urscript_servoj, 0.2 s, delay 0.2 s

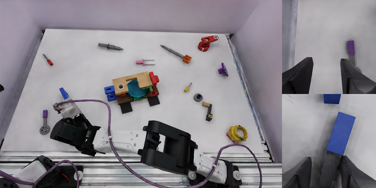R joints 77 137 99 -5 33 25, 207 251 19, 66 48 -58, 60 -80 3, 30. L joints 41 69 73 -55 24 28, 253 458 246, 71 8 -70, 10 -100 -1, 30. Camera -2 3 704, 46 -3 -89, 0 -100 3
servoj([1.3487, 2.3993, 1.7300, -0.0820, 0.5785, 0.4380]) # right
rq_move(166) # right
servoj([0.7227, 1.1957, 1.2716, -0.9546, 0.4254, 0.4842]) # left
rq_move(166) # left

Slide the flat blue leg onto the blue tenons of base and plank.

servoj([1.3195, 2.4328, 1.8182, -0.0471, 0.6027, 0.4113]) # right
rq_move(164) # right
servoj([0.7245, 1.1929, 1.2796, -0.9897, 0.4287, 0.4864]) # left
rq_move(168) # left
